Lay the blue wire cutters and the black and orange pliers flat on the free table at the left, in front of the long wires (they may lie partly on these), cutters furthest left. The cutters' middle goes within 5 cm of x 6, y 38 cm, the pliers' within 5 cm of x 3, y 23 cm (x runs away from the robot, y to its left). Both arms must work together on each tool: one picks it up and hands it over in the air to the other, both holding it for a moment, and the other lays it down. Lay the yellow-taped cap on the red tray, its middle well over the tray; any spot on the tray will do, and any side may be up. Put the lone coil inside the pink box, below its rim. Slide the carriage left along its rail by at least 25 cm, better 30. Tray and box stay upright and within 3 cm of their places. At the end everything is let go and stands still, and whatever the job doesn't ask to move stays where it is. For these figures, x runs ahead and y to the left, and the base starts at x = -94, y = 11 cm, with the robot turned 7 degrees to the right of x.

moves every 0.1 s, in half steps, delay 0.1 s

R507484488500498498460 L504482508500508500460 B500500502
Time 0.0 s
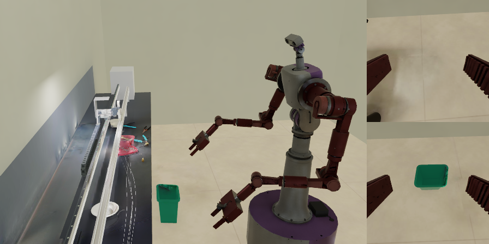C520 R514760802433574495493500600093e655708818 L539765605431573497496500600092e683708606 E500536

R520474465498496496460 L506464526500516498460
R527450448500492496469 L514434541498526498465
R536430432500490494486 L517414553498534496482
R541420424498490494500 L519402555498538496500
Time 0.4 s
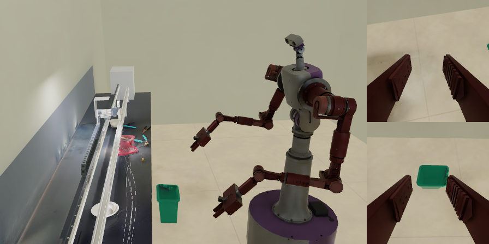C520 R517751796435576494489499599040e655708817 L542755610433574506511502599037e683707599 E500536

R541414422500488494500 L521396557498542496500
R541412420500488494500 L521394557498542496500
R541412420500488494500 L521392557498542496500
R543412420500488494500 L521392557498542496500
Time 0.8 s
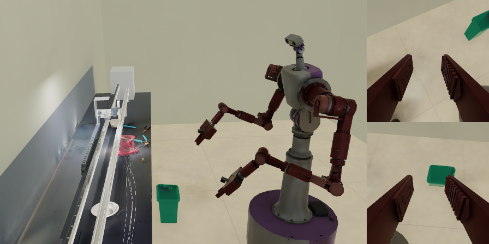C520 R525732781439579489480498598039e651708812 L546732622441577525541502591035e675703585 E500536

R541410420500488494500 L519392557498542498500
R541410420500488492500 L519392557498542498500
R541410422498488494500 L519392557498542496500
R541410422498488494500 L519390557496542496500
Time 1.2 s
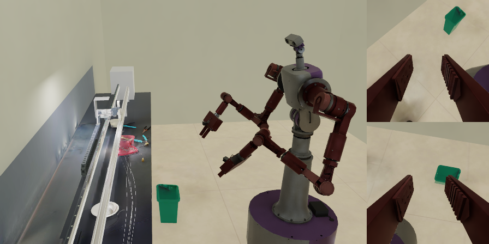C520 R533712766444582485472498596039e641707804 L551709633454579541568502573035e658697576 E500536

R541410422500490494500 L519390557496542498500
R539416426500490494500 L519396553498540498500
R536422432500490494500 L517406551498536498500
R527442450500492496500 L512432539500526498500
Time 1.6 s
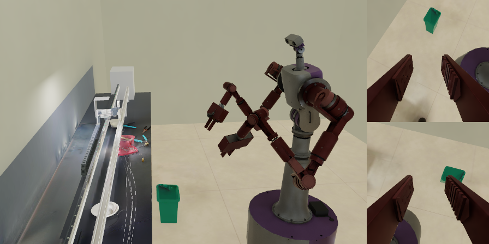C520 R540693751449584482464498593039e628702794 L556686644470581550587501550035e637689575 E500536

R520462463498494498500 L506454526500518498500
R513484477 L503478516500510500500
R509500489 L499494510
R506504492 L500500506
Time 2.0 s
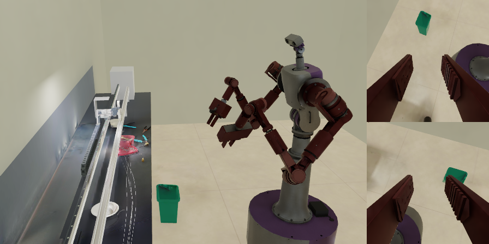C520 R543686746450584480461499592039e622698788 L557678648476582553592501540035e627684577 E500536

R506504492 L502502506
R508504493 L502502506
R508504495 L500502506
R506502494 L500502506
R506502492 L502502506
R506504492 L500500506
R506504492 L500500506
R508504493 L500502506
R508504493 L502502506
R506504492 L502502506
R506502494 L500502504 B505501500
R506504494 L500502504 B510502500
R506504492 L500502506 B515503500
R508504493 L502500506 B518503500
R508504493 L502500506 B519504500
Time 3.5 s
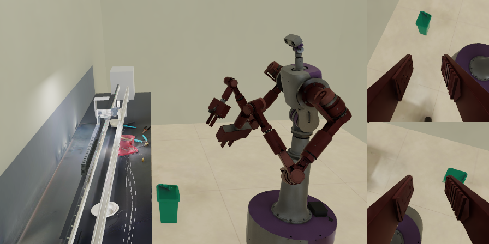C520 R541686746450584480461499592039e620698788 L555678647476581553592501540035e625684577 E500536

R506504492 L500502504 B519504500
R506502492 L500502504 B519504500
R506502494 B519504500
R506504494 B520504500
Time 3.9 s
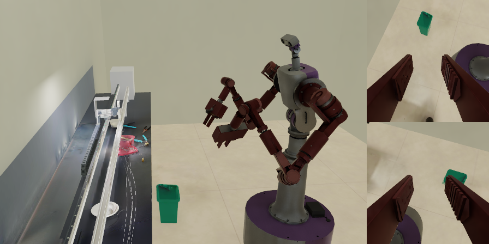C520 R536686744450584480461499592039e615698787 L551678647476581553592501540035e620684576 E500536

R506504492 B520504500
R508504493 B520504500
R508504493 B520504500
R506504492 B519504500
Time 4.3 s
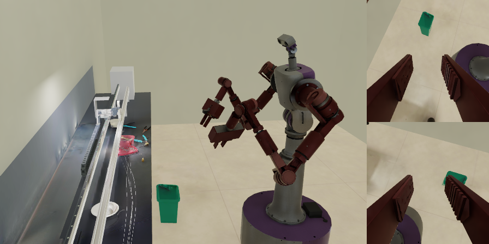C520 R531686743450584480461499592039e610698785 L546678646477581553592501539035e615684575 E500536

R506504492 B519504500
R508504493 B519504500
R508504495 B519504500
R506502494 B519504500
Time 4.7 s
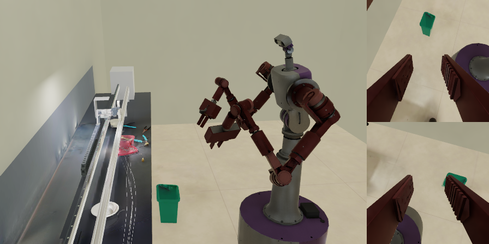C520 R526686742450584480461499592039e605698784 L541678645477581553592501539035e610684574 E500536

R506502492 B519504500
R506504492 B520505500
R506504492 B520505500
R508504493 B520505500
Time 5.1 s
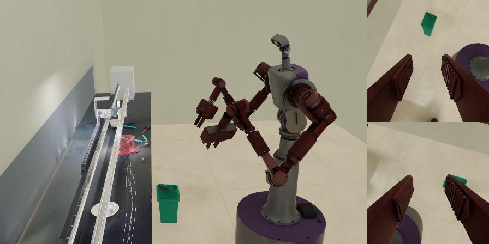C520 R521686741450584480461499592039e600698783 L536678643477581553592501539035e605684572 E500536

R508504493 B520504500
R506504492 B519504500
R506504492 B519504500
R506504494 B519504500
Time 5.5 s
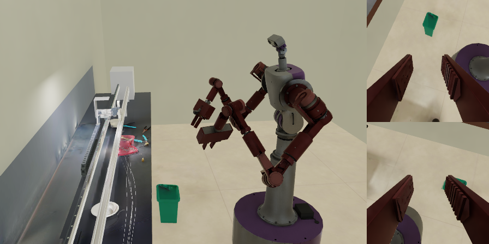C520 R516686740450584480461499592039e595698782 L531678642477581553592501539035e600684571 E500536

R506502494 B519504500
R508502493 B520504500
R508504493 B520504500
R506504492 B520504500
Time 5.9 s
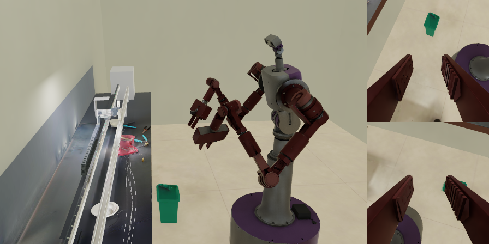C520 R512686738450584480461499592039e591698781 L526678641477581553592501539035e595684570 E500536

R506504492 B519504500
R506504492 B519504500
R506504494 B519504500
R508504495 B519504500
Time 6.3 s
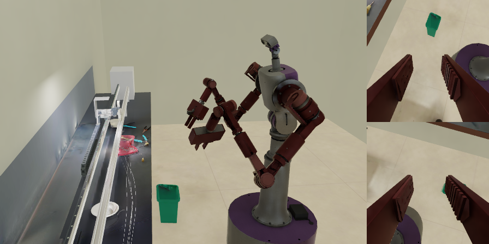C520 R507686737450584480461499592039e586698779 L521678640477581553592501539035e590684569 E500536

R504502496 B520504500
R504502494 B520504500
R504502494 B520504500
R504502496 B519504500
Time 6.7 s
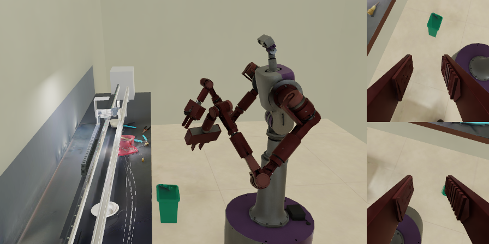C520 R502686736450584480461499592039e581698778 L516678639477581553592501539035e585684568 E500536

R504502496 B519504500
R504502496 B519504500
R504502496 B519505500
B519505500
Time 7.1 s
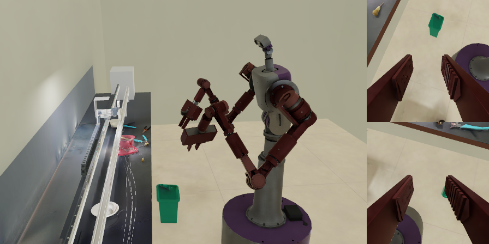C520 R497686735450584480461499592039e576698777 L511678637477581553592501539035e581684566 E500536

B520505500
B520504500
B520504500
B520504500
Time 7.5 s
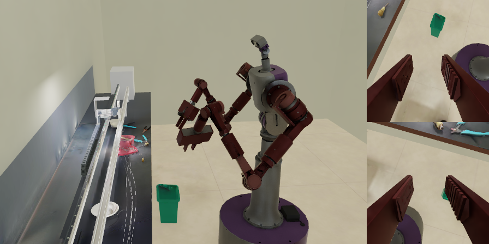C520 R492686733450584480461499592039e571698775 L507678636477581553592501539035e576684565 E500536

B519504500
B519504500
B519504500
B519504500
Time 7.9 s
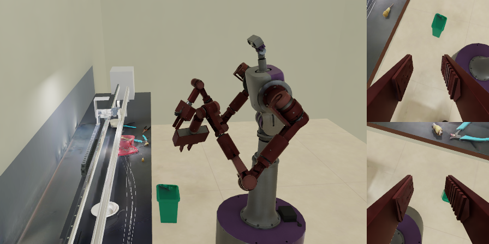C520 R487686732450584480461499592039e566698774 L502678635477581553592501539035e571684564 E500536

B519504500
B520504500
B520504500
B520504500
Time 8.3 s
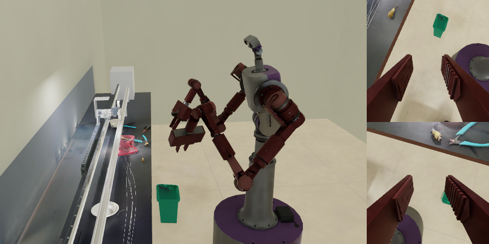C520 R483686731450584480461499592039e561698773 L497678634477581553592501539035e566684563 E500536

B520504500
B519504500
B519504500
B519504500
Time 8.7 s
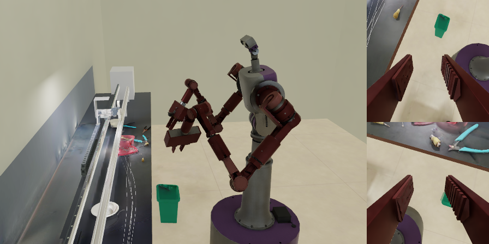C520 R478686729450584480461499592039e556698772 L492678633477581553592501539035e561684562 E500536

B519504500
B519504500
B519504500
B520504500
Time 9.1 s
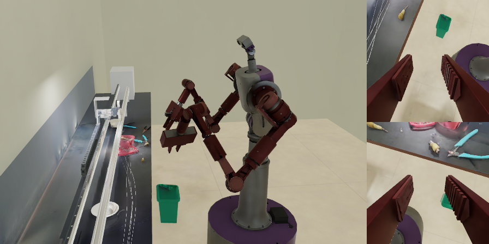C520 R473686728450584480461499592039e551698771 L487678632477581553592501539035e556684560 E500536

B520504500
B520505500
B520505500
B519505500
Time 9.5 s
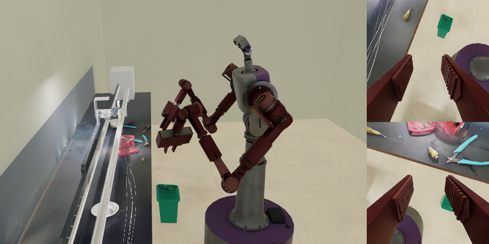C520 R468686727450584480461499592039e547698770 L482678630477581553592501539035e551684559 E500536

B519504500
B519504500
B519504500
B520504500
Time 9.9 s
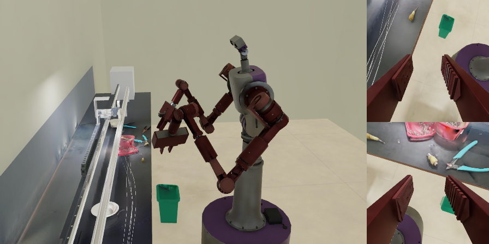C520 R463686726450584480461499592039e542698768 L477678629477581553592501539035e546684558 E500536

B520504500
B520504500
B519504500
B519504500
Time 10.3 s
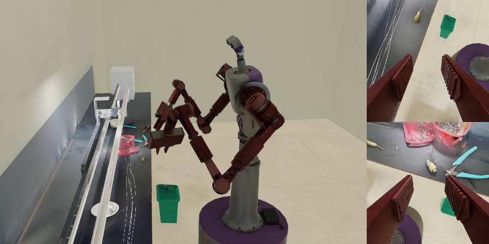C520 R458686725450584480461499592039e537698767 L472678628477581553592501539035e541684557 E500536

B519504500
B519504500
B519504500
B520504500
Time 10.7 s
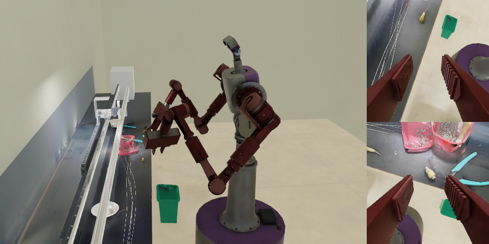C520 R453686723450584480461499592039e532698766 L467678627477581553592501539035e536684556 E500536

B520504500
B520504500
B515503500
B509503500
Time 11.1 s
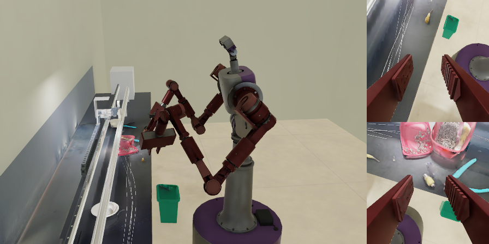C520 R448686722450584480461499592039e527698765 L462678626477581553592501539035e532684555 E500536

B505502499
hold
hold
hold
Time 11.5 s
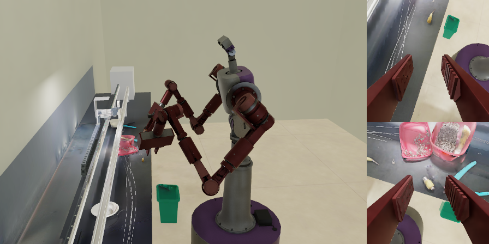C520 R447686722450584480461499592039e526698765 L461678625477581553592501539035e530684554 E500536

hold
R500510502500488500500
R498518504498476502500
R497530510496458504500
R499538512496444506500
R499542514494444506500
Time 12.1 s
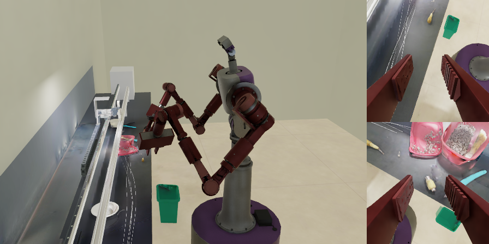C520 R447690722455583466439499579039e528700771 L461678625477581553592501539035e530684554 E500536

R499542514494444506500
R499530510496458504500
R500520508496474502500
R500510504498488502500
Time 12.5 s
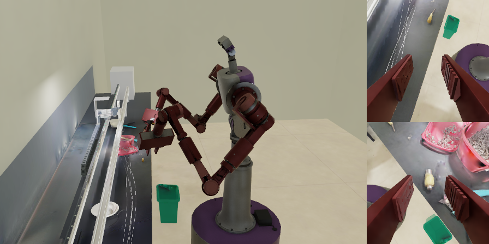C520 R446697724468580449415499552039e531702782 L461678625477581553592501539035e530684554 E500536

R502504502
hold
hold
hold
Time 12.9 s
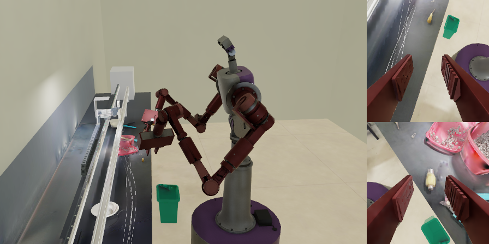C520 R447698724469579447413499549039e531702783 L461678625477581553592501539035e530684554 E500536

R492518494
R485536485
R487538485
R491534485
R493528488
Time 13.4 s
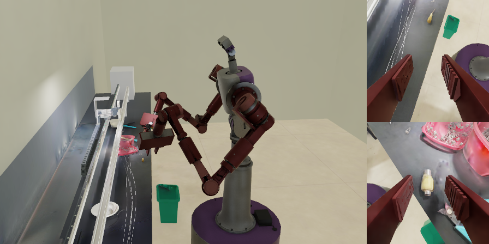C520 R444704722469579447413499550039e533703783 L461678625477581553592501539035e530684554 E500536

R495526488
R496516494498500500462
R500504500498500500462
R502500500500498500482
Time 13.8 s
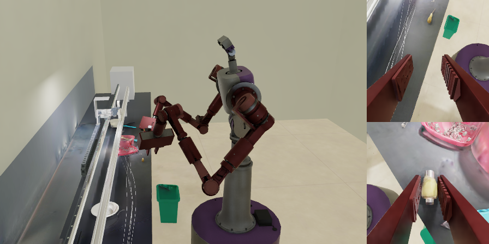C520 R443709720469579447413499550019e535704783 L461678625477581553592501539035e530684554 E500536

R500500500500498500482
R500502500500500500482
R504480500
R508456500
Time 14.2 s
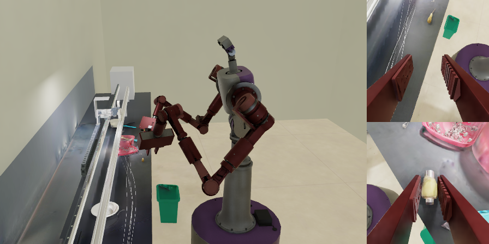C520 R443708720470579447413499549019e535704783 L461678625477581553592501539035e530684554 E500536

R506450500
R506454500
R504474500
R500494500
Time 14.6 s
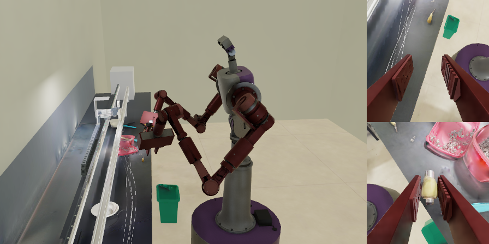C520 R445699720469579447413499549019e530702782 L461678625477581553592501539035e530684554 E500536

hold
hold
R489500487500508500490
R476500474500516500490
R457498453500526502490
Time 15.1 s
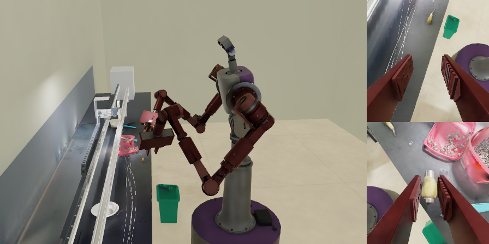C520 R443699719467579448415499553019e530702779 L461678625477581553592501539035e530684554 E500536

R442496436498534502490
R435496424498538502490
R429496418498542502490
R434508430498534504490
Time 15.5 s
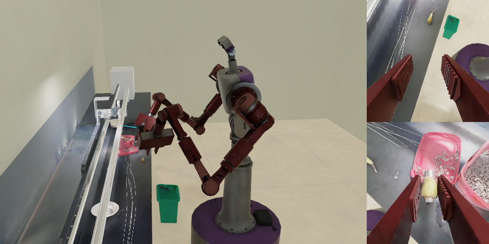C520 R430698705453578458433500575019e527699767 L461678625477581553592501539035e530684554 E500536

R439524444500524502490
R456534471500512500490
R474536492e491500513
R484530497e491502521
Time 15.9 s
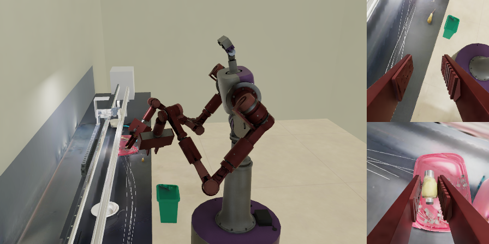C520 R419703695446577465445500584019e525696758 L461678625477581553592501539035e530684554 E500536

R486526499
R492514499500500500514
R498502500500500500509
hold
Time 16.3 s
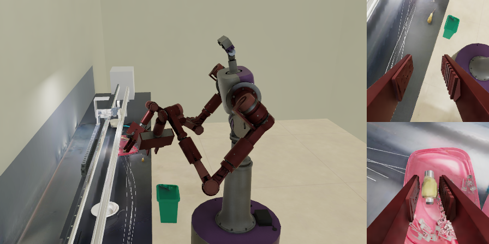C520 R416708695446577465445500584026e524697761 L461678625477581553592501539035e530684554 E500536

hold
hold
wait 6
R510484505
R519466509
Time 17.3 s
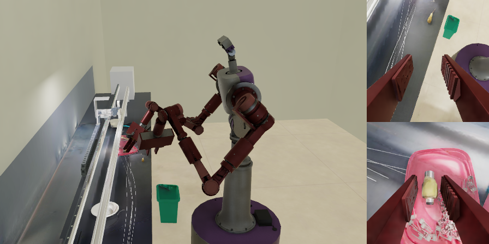C520 R416707695446577465445499584028e523696761 L461678625477581553592501539035e530684554 E500536

R540460506509498489513
R558458502517498477513
R567470488526496462500
R571484478535494450500
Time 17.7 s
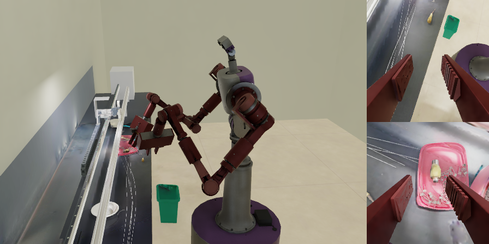C520 R426699697458586473444499583040e517691757 L461678625477581553592501539035e530684554 E500536

R564492476535494452500e425414443
R553500477531494456500e441420450
R529518486518496475500
R507530488
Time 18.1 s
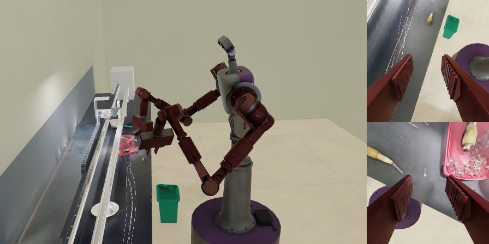C520 R439699692490599493440499580040e504676746 L461678625477581553592501539035e530684554 E500536

R504524494
R502508500
hold
hold
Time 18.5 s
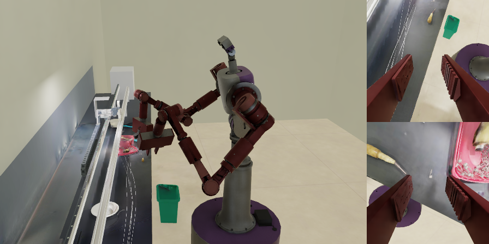C520 R440702691492599494440499580040e504676744 L461678625477581553592501539035e530684554 E500536

R494518498498504500495
R488536495498508500495
R492536498500506500493
R498528500500502500493
R500524500500502500493
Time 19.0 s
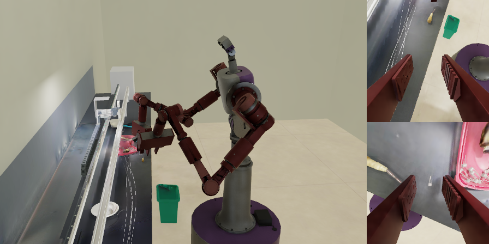C520 R438708690491599494443500582031e506677745 L461678625477581553592501539035e530684554 E500536

R500522500500500500493
R500512500500500500493
R500504500500500500493
R500502500500500500493
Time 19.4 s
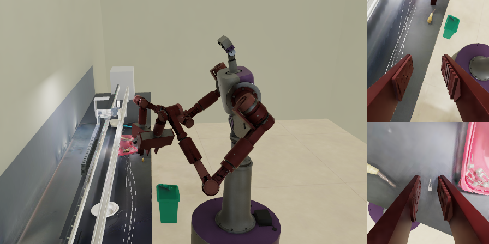C520 R438711690491599494444500583019e507679745 L461678625477581553592501539035e530684554 E500536

R500502500500500500493
R500502500500500500495
R500500500500500500495
R502500500500500500495
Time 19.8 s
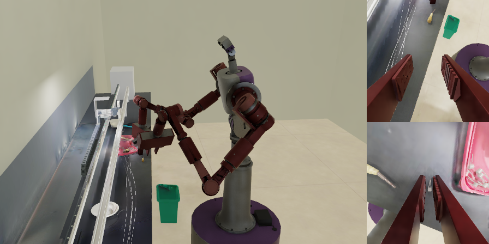C520 R438711690490599494444500583006e507679745 L461678625477581553592501539035e530684554 E500536

hold
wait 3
R504480500500500498507
R508456501
R508452501
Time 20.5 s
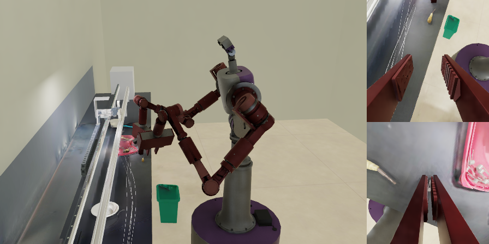C520 R439709691491599494444500583003e506678745 L461678625477581553592501539035e530684554 E500536

R506456500
R504476500
R500494498
hold
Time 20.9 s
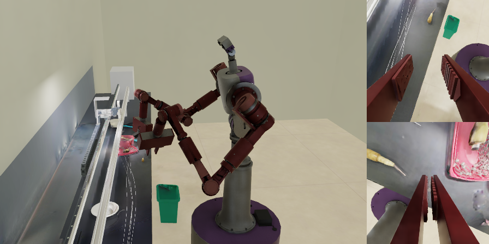C520 R439701691491599494444499583003e504676744 L461678625477581553592501539035e530684554 E500536

hold
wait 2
R493490516496502508500
R486478531491504515500
R468468558486506525500
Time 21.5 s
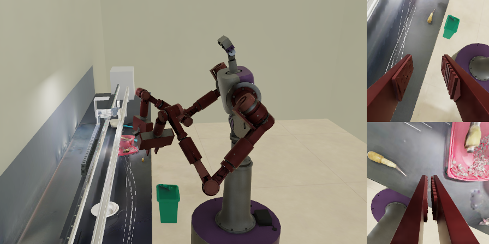C520 R438699692487599492444499583003e505677746 L461678625477581553592501540035e530684554 E500536

R453462577480508535500
R440472590478510537500
R434482596478510537500
R432500582482510531500
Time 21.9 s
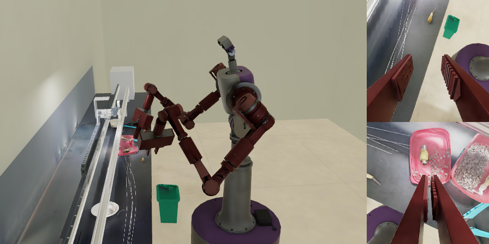C520 R427691708461590479450499586003e510687759 L461678625476581553592501540035e530684554 E500536

R435516570486508525500
R455528537493504514500
R476540504
R482536497
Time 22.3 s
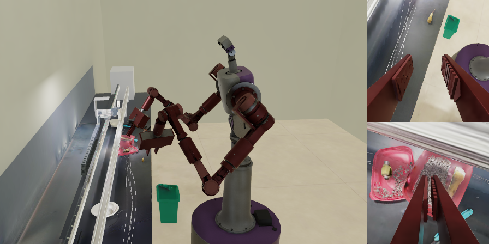C520 R415695721447581474455498589003e516694770 L461678625477581553592501539035e530684554 E500536

R488528499
R494514500500498500519
R500504500500498500519
R500502500500500500506e505502490
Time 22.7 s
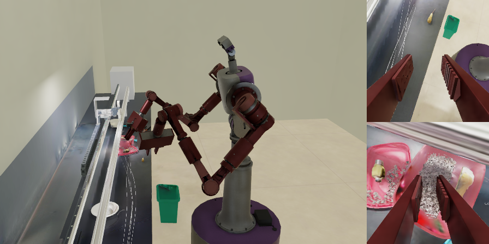C520 R413699720447581474454499589019e518695770 L461678625477581553592501539035e530684554 E500536

Re505502490
hold
hold
hold
